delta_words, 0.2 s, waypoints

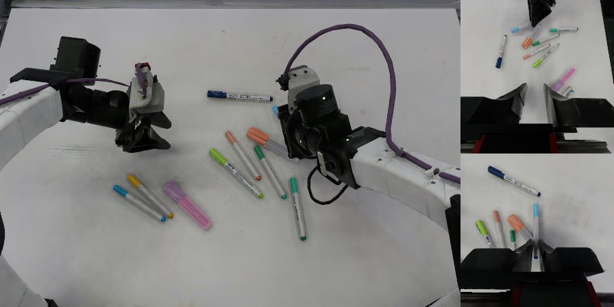R 120 750 370, -24 73 64, 94 1 35, 11. L -125 692 350, 87 50 2, 4 -2 -100, 42. Camera 802, -1 91 41, 100 1 0

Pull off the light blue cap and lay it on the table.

R left 17 up 31 away 11 tipaway 6 ccw 13 tipleft 3 close 11 L tipaway 0 open 1
